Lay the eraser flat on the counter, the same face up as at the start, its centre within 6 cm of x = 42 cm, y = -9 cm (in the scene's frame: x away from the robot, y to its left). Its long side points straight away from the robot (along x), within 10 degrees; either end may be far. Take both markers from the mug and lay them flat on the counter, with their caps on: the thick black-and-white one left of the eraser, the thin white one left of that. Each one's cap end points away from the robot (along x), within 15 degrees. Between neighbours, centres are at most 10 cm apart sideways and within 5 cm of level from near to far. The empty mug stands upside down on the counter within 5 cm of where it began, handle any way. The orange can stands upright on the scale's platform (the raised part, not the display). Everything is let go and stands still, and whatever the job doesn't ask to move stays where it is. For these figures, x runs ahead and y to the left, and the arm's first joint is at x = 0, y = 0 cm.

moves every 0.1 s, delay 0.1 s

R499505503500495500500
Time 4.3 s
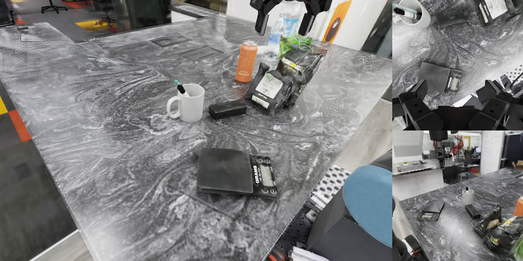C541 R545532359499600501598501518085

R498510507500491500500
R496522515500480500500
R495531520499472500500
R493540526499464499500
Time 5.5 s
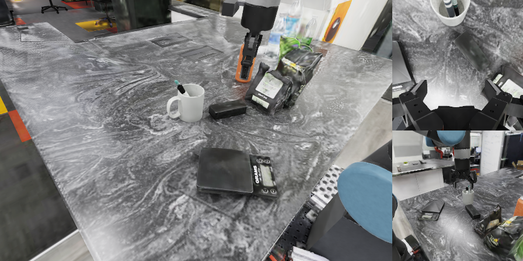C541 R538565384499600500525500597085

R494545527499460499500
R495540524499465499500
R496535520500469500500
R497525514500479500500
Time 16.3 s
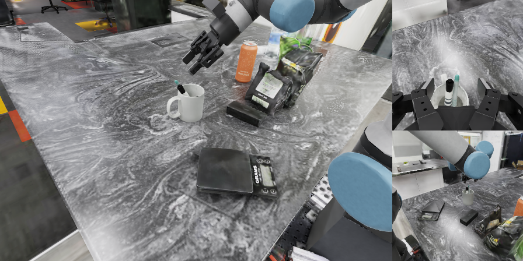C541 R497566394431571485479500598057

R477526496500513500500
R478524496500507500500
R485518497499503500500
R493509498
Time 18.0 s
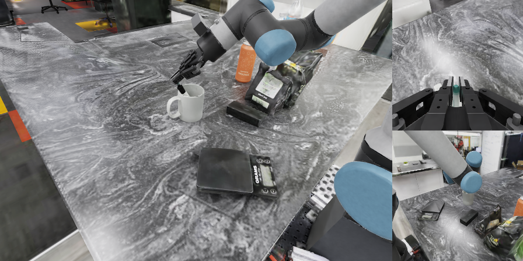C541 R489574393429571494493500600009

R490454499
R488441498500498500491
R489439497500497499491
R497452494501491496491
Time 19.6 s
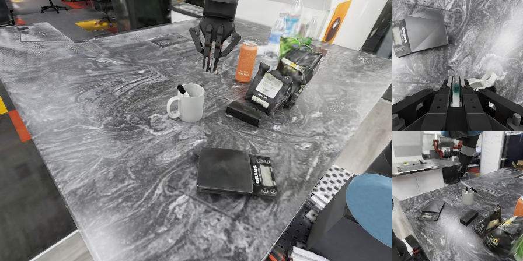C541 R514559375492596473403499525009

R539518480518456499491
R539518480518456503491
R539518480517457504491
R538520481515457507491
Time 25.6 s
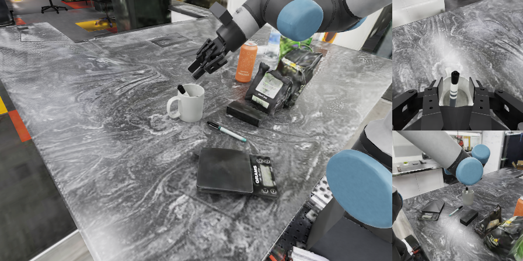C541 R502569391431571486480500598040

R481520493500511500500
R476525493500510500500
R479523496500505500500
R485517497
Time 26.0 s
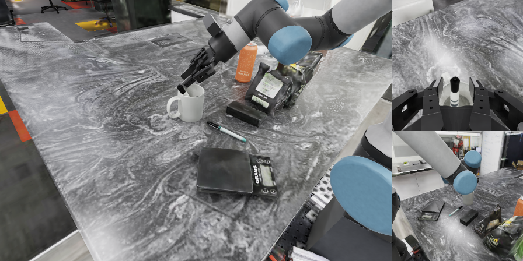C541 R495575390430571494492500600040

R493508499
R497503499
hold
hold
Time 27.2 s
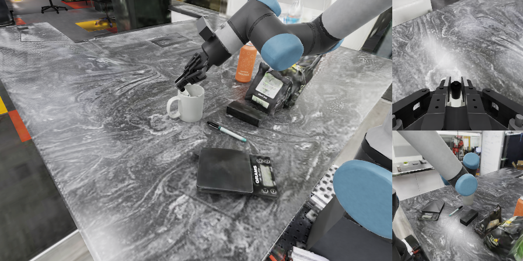C541 R492576389430571494492500600016

R488445499
R488443499
R494455499501503497490
R500469499501505493490
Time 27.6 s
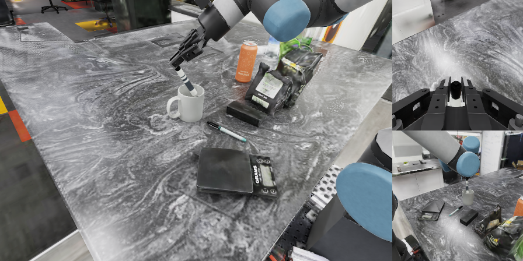C541 R489558389430571495493500600016

R511490498501509489490
R515499499500510486490
R527517498499514480490
R534528498498517476490
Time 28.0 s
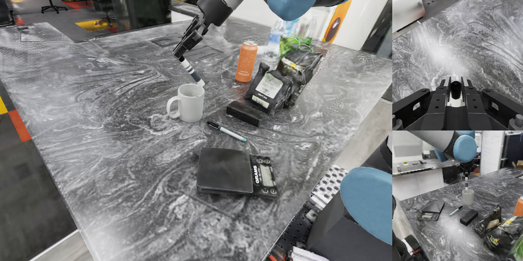C541 R492554389441581502503500600016

R541538497496520472490
R542540497494521472490
R543541496491522471490
R544541497490522472490
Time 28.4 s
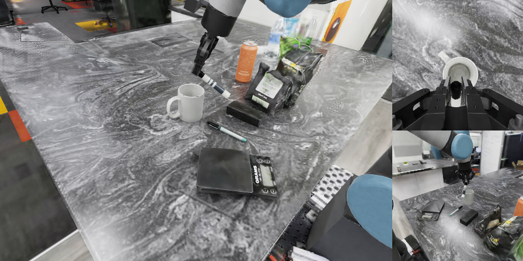C541 R507567388472596508528500596016

R543543497488521473490
R542545497487520474490
R533551497488517479490
R527557498490514483490
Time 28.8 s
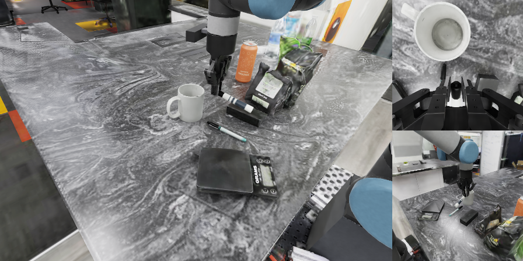C541 R522582386506600496552500586016

R515554499494508491490
R509547499497504496490
R502532499
R502523499
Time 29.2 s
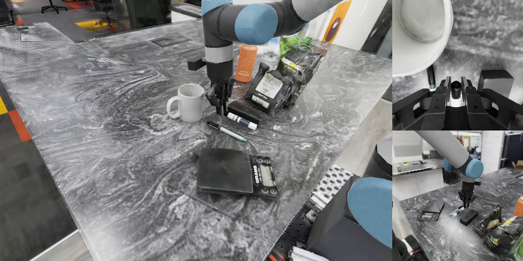C541 R527599386516598488560500580016

R501511499
R502507498
R501503498
R501503498
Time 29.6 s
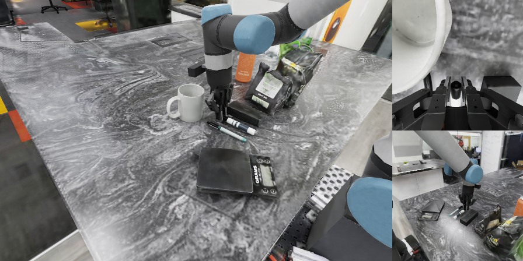C541 R527603386516598488560500580016

R501502498
R501502498
R501502499
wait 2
R500500499500500500540
R500499500500500500540
R500493500500500500540
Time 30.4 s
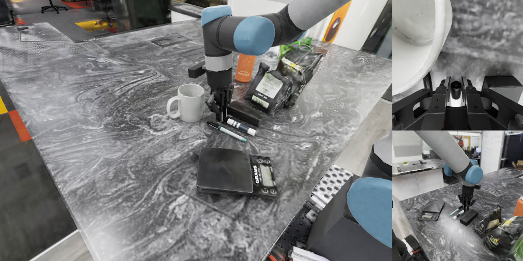C541 R528604386516598488560500580027

R499486501500500500529
R497467502500500500516
R495453504
R497437512501502501500
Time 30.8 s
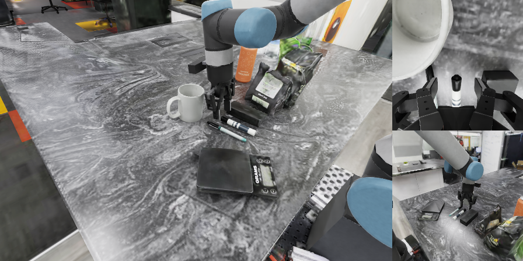C541 R527598386517598487560500580056

R501432520502503501500
R510440537503508503500
R517452549504511503500
R524467561504515504500
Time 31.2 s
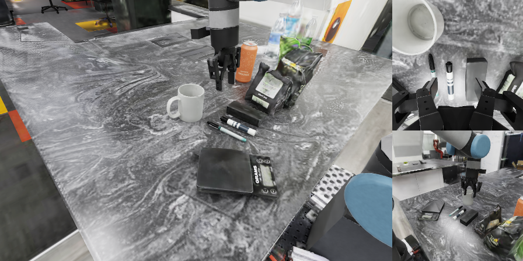C541 R529577394515598487565500576056

R526474564504515504500
R528480566505516504500
R529481566505516504500
R529481566505516503500
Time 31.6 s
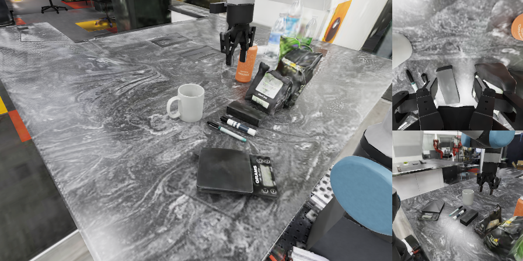C541 R539568416508599490578500563056

R529481566505516504500
R528482565505516503500
R529482565505516503500
R525484558504514502500
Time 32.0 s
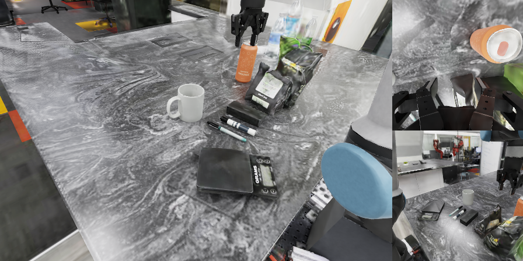C541 R549562439502600495589500546056

R523486551504512502500
R516489536503508501500
R512492526502506501500
R505495512501503500500
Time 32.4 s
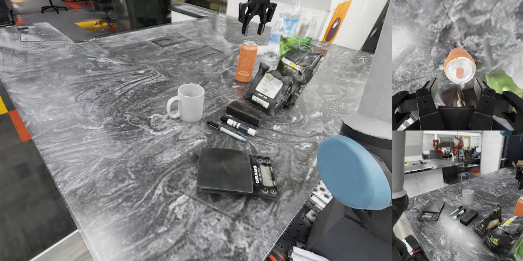C541 R557558456500600499594500533056

R502498506
hold
R500498501
hold
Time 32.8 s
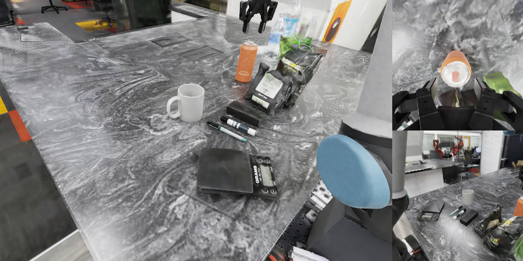C541 R558557458500600500595500532056

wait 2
R500507501500500500530
R500515501500500500530
R500531500500500500529
R499541500500500500515
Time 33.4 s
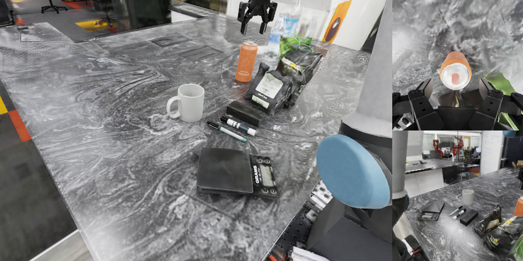C541 R557560458500600500595500531076

R499543499
R499537499
R500526498
R500519498
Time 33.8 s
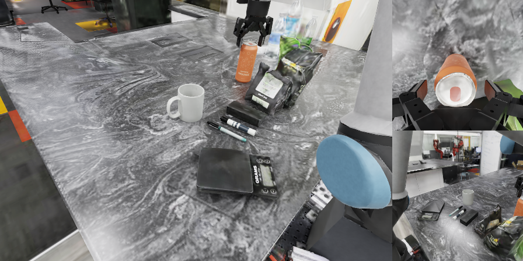C541 R557573458500600500595500531085

R500510499
R500506499
R500503499
R500502499
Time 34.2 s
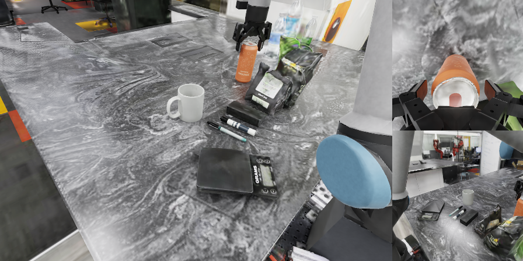C541 R557577458500600500595500531085

R500502499
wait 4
R500500499500500500460
R500500500500500500460
R500499500500500500460
R500499500500500500460
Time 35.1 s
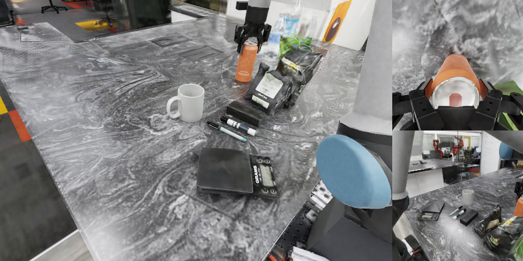C541 R557577458500600500595500531065

R500499500500500500460
R500499500500500500460
R500489500500500500460
R500479500
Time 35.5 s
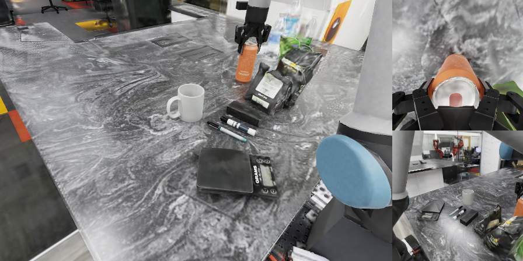C541 R557577458500600500595500531062

R500455500
R500437501
R499421496
R497417492502502500490
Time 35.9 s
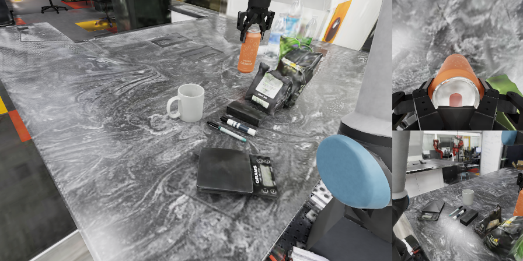C541 R557562457500600499595500531062

R493429473502506500490
R489442460501509500490
R484467439501512500490
R481483431501514500490
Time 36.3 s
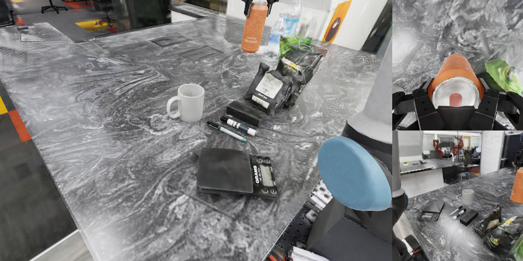C541 R555540447500600499597500524062

R480499423501516500490
R480502425501516500490
R480504425501516500490
R480505425501516500490
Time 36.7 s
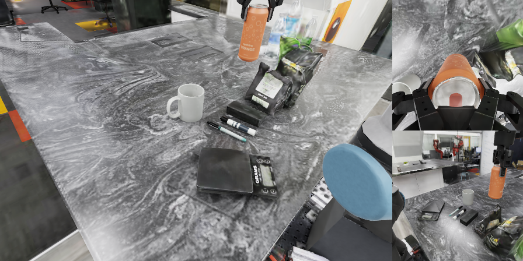C541 R547540421500600499600500505062

R481505424501516501490
R481506424501516501490
R481506424501515501490
R480506425501515500490
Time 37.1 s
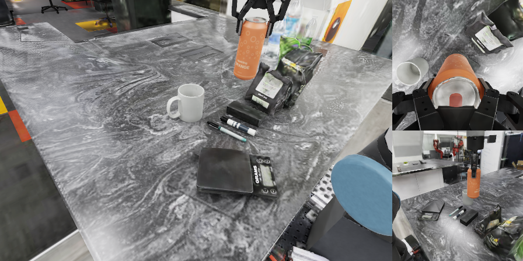C541 R540543393500600500599500485062

R480506425500516500490
R480506424500516500490
R481507424500516500490
R481507424501515500490
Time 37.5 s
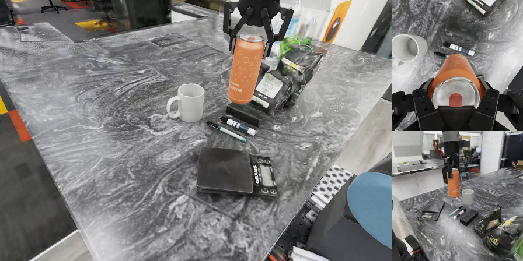C541 R533546366500600499594500467062

R481511425501516500490
R481514425501516501490
R484525439500513501490
R488532453500510501490
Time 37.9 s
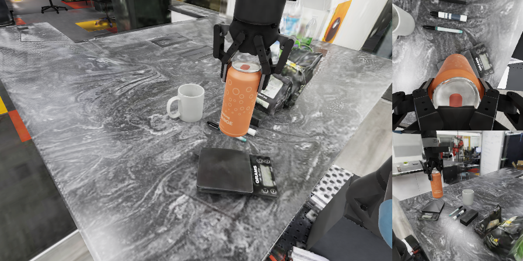C541 R526551340500600500586500449062

R494532476500505500490
R497526489
R500514500
R500506500
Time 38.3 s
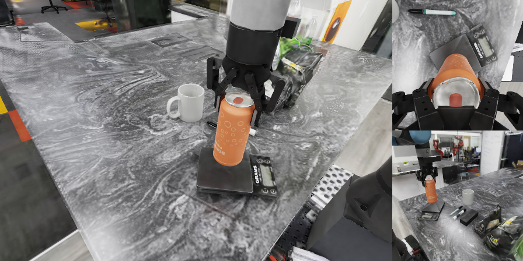C541 R523562331500600500583500444062

hold
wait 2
R500505500
R500511500
R500517500
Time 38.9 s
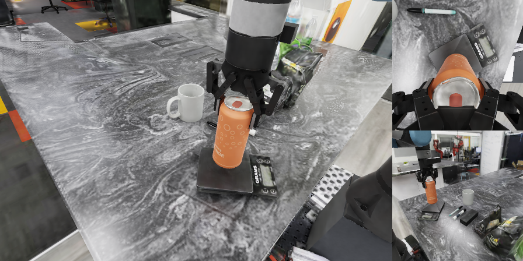C541 R524563331500600500583500444062

R500518500
R500515500
R500511500
R500505500
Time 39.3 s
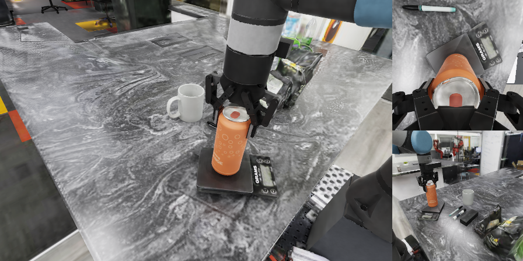C541 R523569331500600500583500444062

R500502500
hold
hold
R501501500500500500523
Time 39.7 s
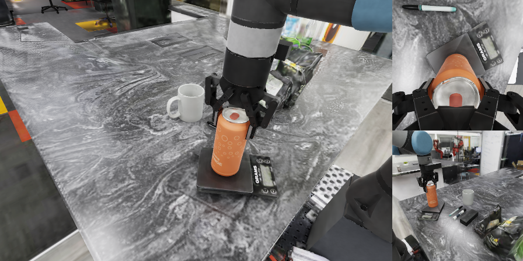C541 R523570331500600500583500444063

R501500500500500500523
R501493499500500500523
R501485499500500500517
R499465500
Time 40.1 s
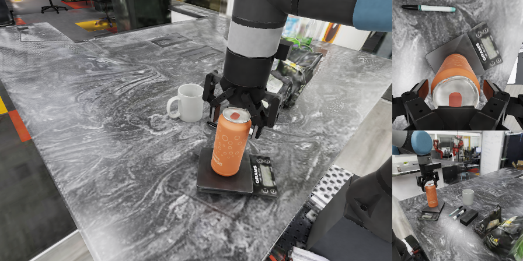C541 R524568331500600500583500444085

R498451502
R492447508503502498500
R487455514506504497500
R475478525510507493500
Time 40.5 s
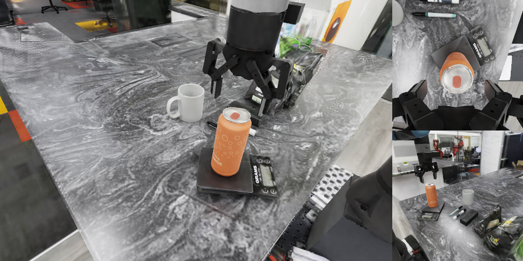C541 R522552333502600503581500442085

R468496533512509492500
R460518541514512488500
R458526544515513487500
R455532545516514485500
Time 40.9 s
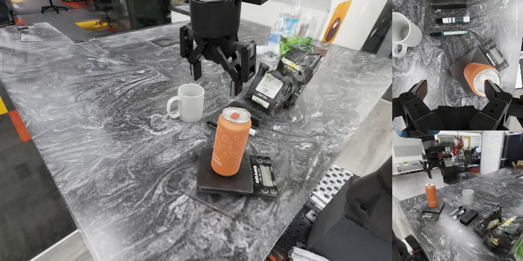C541 R511554344514598515574500433085

R455532545515513485500
R455531545514513485500
R456532545513513484500
R456532544513513484500
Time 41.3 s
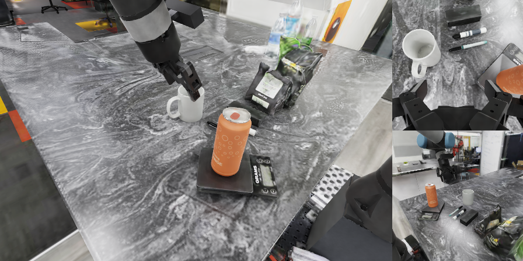C541 R496566360537589528562499422085

R456532544512513483500
R461533538510511485500
R467534532508510487500
R481529519505506493500
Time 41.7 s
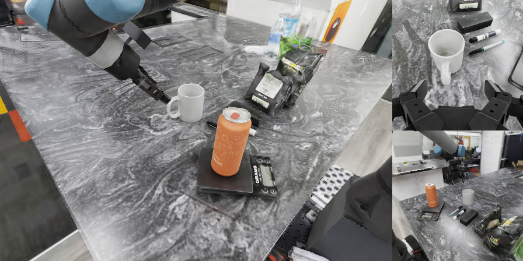C541 R481578375558575533549500413085

R489524510502503497500
R498512503
R498506502
hold
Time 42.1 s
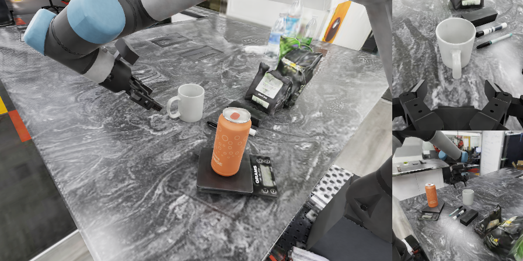C541 R478585378563571532546500411085

hold
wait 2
R506507504500500500460
R513514506500499500460
R522523510500498500460
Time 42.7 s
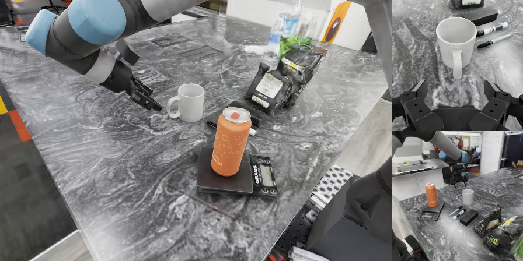C541 R479587379563571532546500411076

R525525511501497500474
R521520510501498500490
R515513507
R506504504
